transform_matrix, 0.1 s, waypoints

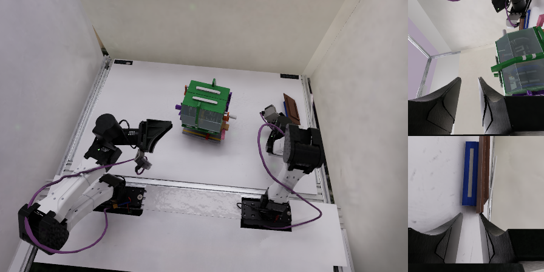R 420 -414 44, 88 -32 -34, 9 -60 80, 27. L 191 96 295, 10 -99 0, 26 3 -97, 30. Camera -161 -50 922, 47 3 -88, 10 -99 2
right matrix: 0.459 0.091 0.884 0.420 0.735 -0.598 -0.320 -0.414 0.499 0.796 -0.341 0.044; gripper: 0.027
left matrix: -0.960 0.260 0.104 0.191 -0.100 0.029 -0.995 0.096 -0.261 -0.965 -0.001 0.295; gripper: 0.030

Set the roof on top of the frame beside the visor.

right matrix: 0.431 0.059 0.900 0.433 0.742 -0.591 -0.316 -0.416 0.513 0.804 -0.299 0.059; gripper: 0.026
left matrix: -0.960 0.258 0.108 0.191 -0.105 0.028 -0.994 0.095 -0.260 -0.966 0.001 0.295
